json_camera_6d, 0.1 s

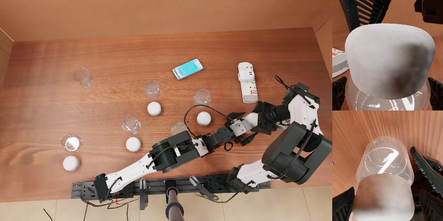R 362 43 875, -32 25 91, -20 92 -33, 78. L 360 57 920, 89 -41 20, 45 84 -31, 91. Camera 930, -1 -33 -94
{"right": {"position": [0.362, 0.043, 0.875], "rotation": [0.924, 0.292, 0.245, -0.204, 0.923, -0.327], "gripper": 0.078}, "left": {"position": [0.360, 0.057, 0.920], "rotation": [0.046, -0.365, -0.930, 0.451, 0.838, -0.307], "gripper": 0.091}}

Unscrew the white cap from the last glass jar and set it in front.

{"right": {"position": [0.361, 0.042, 0.875], "rotation": [0.926, 0.286, 0.246, -0.200, 0.924, -0.325], "gripper": 0.077}, "left": {"position": [0.361, 0.056, 0.917], "rotation": [0.037, -0.363, -0.931, 0.453, 0.837, -0.308], "gripper": 0.091}}
